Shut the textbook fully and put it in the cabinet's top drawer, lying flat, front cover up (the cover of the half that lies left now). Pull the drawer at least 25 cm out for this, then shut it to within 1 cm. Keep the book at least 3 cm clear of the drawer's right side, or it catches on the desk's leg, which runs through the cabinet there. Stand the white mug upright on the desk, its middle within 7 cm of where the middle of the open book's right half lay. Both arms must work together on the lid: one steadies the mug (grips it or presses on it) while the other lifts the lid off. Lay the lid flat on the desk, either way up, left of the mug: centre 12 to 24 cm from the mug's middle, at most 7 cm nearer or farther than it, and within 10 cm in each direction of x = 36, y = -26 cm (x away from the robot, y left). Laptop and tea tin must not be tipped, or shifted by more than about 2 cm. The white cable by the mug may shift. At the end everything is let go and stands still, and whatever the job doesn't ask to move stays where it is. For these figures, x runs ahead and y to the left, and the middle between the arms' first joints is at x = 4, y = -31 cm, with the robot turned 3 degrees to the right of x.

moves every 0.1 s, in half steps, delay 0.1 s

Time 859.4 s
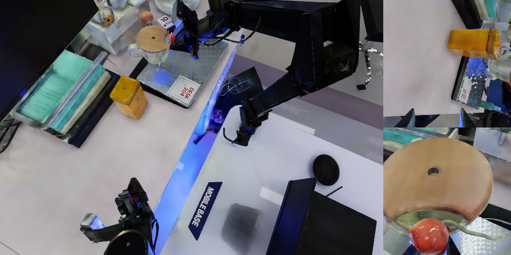C570 R479617365412548499499500600020 L462624264475552581493415552037

R499486485497492508490 L509510495500484487492
R496486488497492508490 L512512494501480484500
R496486488497494508490 L506508495501484488500
R496486488496494506490 L501504497499490494500
R496488488496494506490 L497504499497494499500
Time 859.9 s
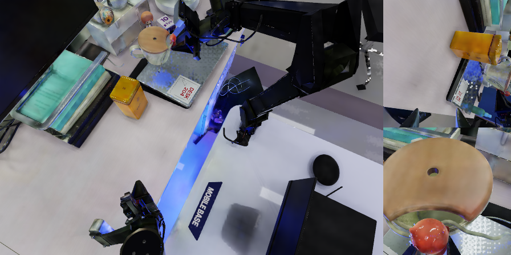C570 R480617365412548498498500600020 L465625263472553580480415549030

R496488488496494506490 L497504499
R496486488496494506490 L497504499
R496486488498494505490 L497504499
R496486488498494505490 L497504499
R495486489499494507490 L497504499
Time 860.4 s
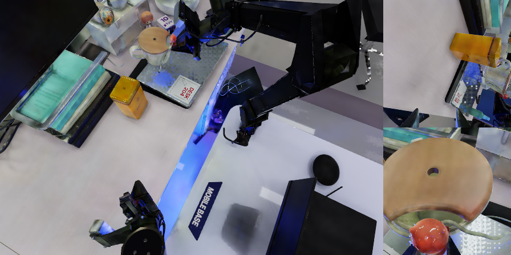C570 R480617365412548498498500600020 L465625263471553580478415548030

R495486491499494507490 L497504499
R495486491499494507490
R495486489496494506490
R495486489496494506490
R495486489496494506490
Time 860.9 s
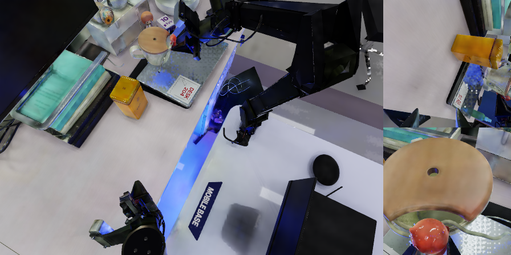C570 R480617365412548498498500600020 L464625263470554579478416549030

R495486491496494506490
R495486491496494506490
R495490491498496505490
R498492492498496505490
R496492493500496504490
R496492493500496504490
R499492494
R499492494
R499492494
R498492492
R498492492
R498492492
R498492492
R496492493
R497494495
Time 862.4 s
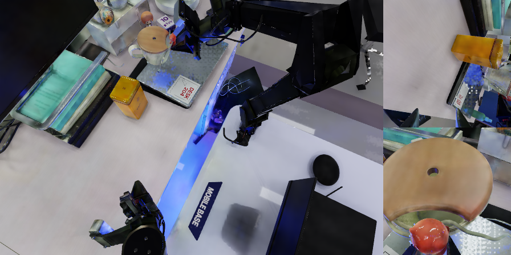C570 R480616364412547497497500600020 L464626263470554579479416550030

R497496495
R497496495
R521496476498494501490
R544498455497488499490
R557500439495486498490
R534500453496488500490
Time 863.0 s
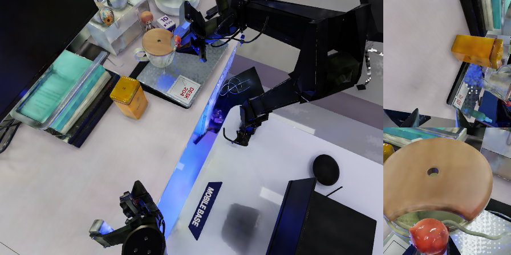C570 R485615360413548495494500600020 L464626263470554579479416550030

R529498447496486502490
R532496436497484504490
R531496430495486503490
R514498423493486504490
R500498417493486504490
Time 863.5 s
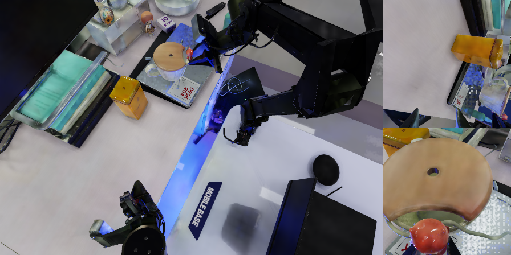C570 R493616349415551489486498599020 L464626263470554579479416550030

R496498421491486505490
R487500426490488503490
R476504422491490500490
R471506422493492499490
R483506455492498497490
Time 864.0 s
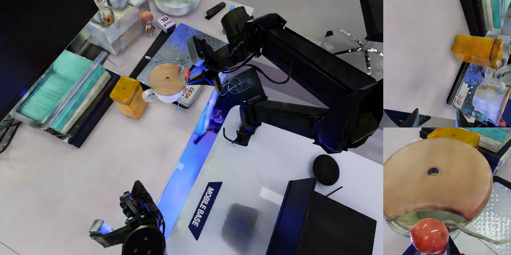C570 R490616330416550478474497596020 L464626263470554579479416550030

R480506461492500497490
R472510449496500497490
R466508439496498497490
R461506446
R455506451499508498490
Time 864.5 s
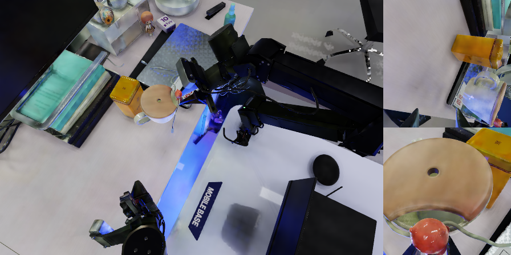C570 R485619315419551472467500595020 L464626263470554579479416550030

R454504458501510502490
R450502463502512504490
R445500463503512505490
R446496465501514506490
R442498467502514508490 L500508509
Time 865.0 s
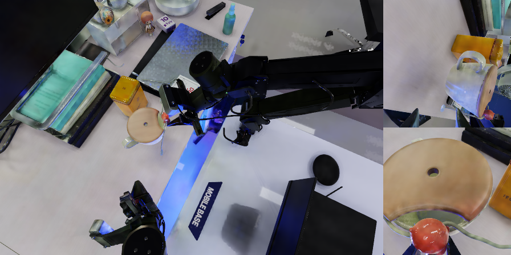C570 R476623300421554470466502594020 L464626263470554579479416550030

R440502466502514508490 L501516520503500501500
R446500474501514511490 L501514524
R447506476501514511490 L499514525507500501500
R446510478502514513490 L499516525507500501500
R453508484502512513490 L500514522
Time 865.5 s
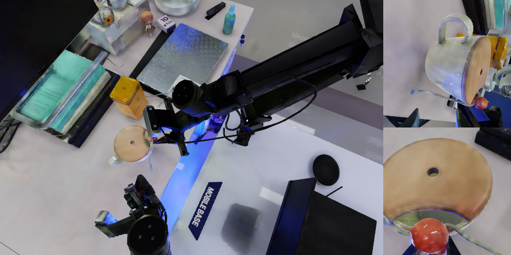C570 R467629289422556472467502594020 L465629267470553579479415549030

R466508499501512511490 L498512526505500502500
R475508508503512510490 L494514528505500502500
R481508512505512509490 L494510523507500501500
R485504514504512507490 L495504521507502501500
R485500514502510508490 L498504517506502499500
